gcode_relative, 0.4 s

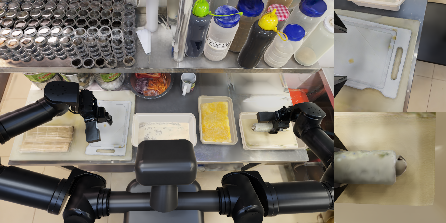R 354 -560 43, 1 0 -100, 100 0 1, 40. L 330 278 174, 0 0 -100, -18 98 0, 66. Camera -16 3 1067, 41 -2 -91, -1 -100 2

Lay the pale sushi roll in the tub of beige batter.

T1 G91 G1 X-0.6 Y-0.2 Z-2.0 A0.2 B0.0 C-0.3 S55.9
T2 G91 G1 X0.0 Y0.0 Z0.0 A0.0 B0.0 C0.0 S66.8
